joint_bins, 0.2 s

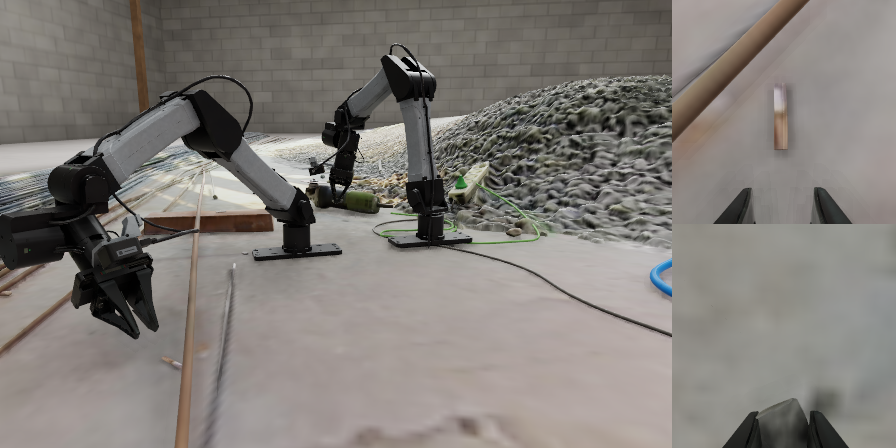R joints 22 100 71 -53 -10 -47, 306 -9 74, 5 20 -98, 94 -34 -2, 20. L joints 130 142 113 -60 -53 -83, -409 445 38, -62 -50 -60, -59 81 -6, 24. Camera -1052 344 304, 95 -24 -21, -25 -97 -1

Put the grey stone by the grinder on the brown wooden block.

128 128 128 128 128 128 39 128 129 122 136 124 130 62
